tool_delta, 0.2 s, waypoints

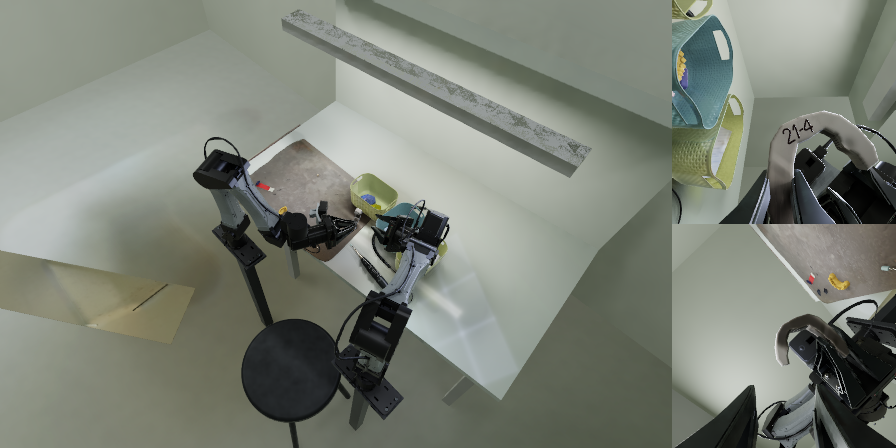R 120 957 664, -63 33 71, -32 72 -61, 35. L 49 1016 694, 95 3 32, 3 -100 1, 13. Camera 1207, 0 82 57, 100 0 0

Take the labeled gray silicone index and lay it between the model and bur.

R499498512500500499499 L500500499500500500496
